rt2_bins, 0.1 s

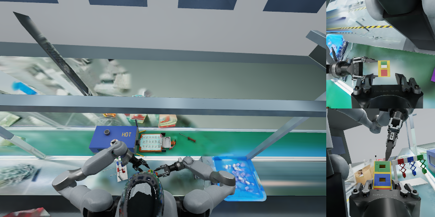R 267 -18 156, -29 95 -5, 94 28 -22, 46. L 277 51 214, -26 -63 -74, -35 77 -53, 55. Camera -62 -48 1348, 66 -2 -75, 0 -100 3

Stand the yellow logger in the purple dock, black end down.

0 128 128 128 128 128 128 253 126 124 122 128 128 128 115
